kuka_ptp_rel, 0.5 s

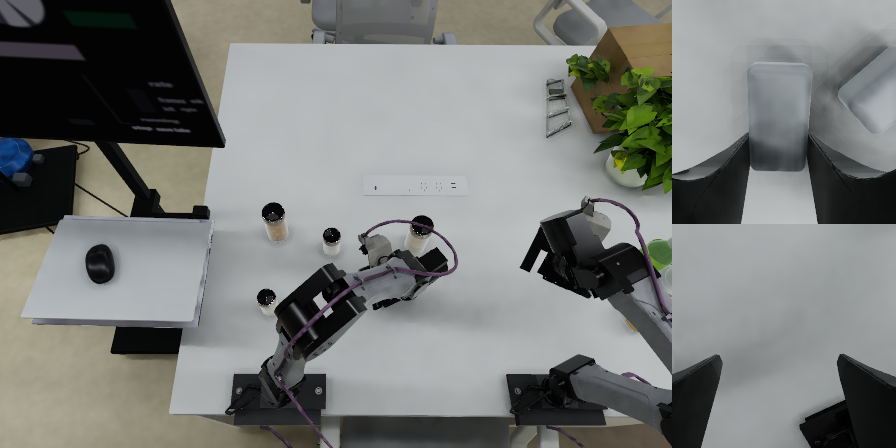R joints 25 64 64 -68 27 47, 220 -266 200, 50 -27 -82, -47 -89 0, 87. L joints -55 106 67 -51 -29 -80, 221 81 36, 39 28 -88, 44 -89 -8, 40. Camera -124 193 1064, 46 -1 -89, 0 -100 1

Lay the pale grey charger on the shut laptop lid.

R: GRIP(86.9)
L: PTP_REL {A1 0.04, A2 -1.34, A3 2.73, A4 -3.57, A5 0.11, A6 -0.07}
L: GRIP(0.0)
